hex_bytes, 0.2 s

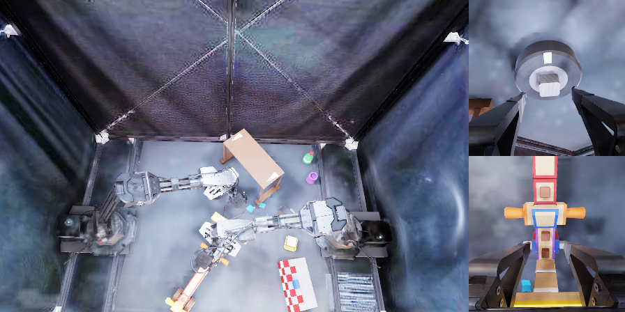R -17 1130 165, -5 100 -5, -82 -2 57, 43. L -34 1178 407, -18 97 18, -72 0 -70, 51. Camera 1245, 3 91 42, 100 -3 0

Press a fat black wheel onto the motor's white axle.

7FE7FC90D8008008004957F37FB8A28008008002C6
